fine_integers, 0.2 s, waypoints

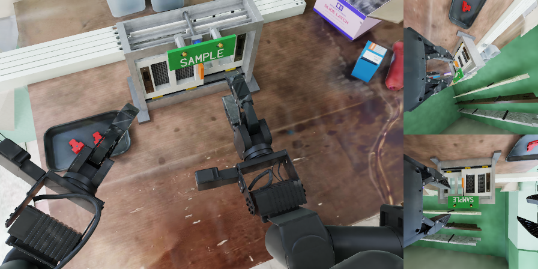R 502 -134 242, 100 -4 1, -1 0 100, 78. L 487 79 258, 75 -62 -24, -9 -46 88, 47. Camera 155 50 783, 42 -15 -89, -34 -94 0
50239,-13386,24228,12261,11720,11786,7823,48669,7933,25790,18641,4309,9080,4735

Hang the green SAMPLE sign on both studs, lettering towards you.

done
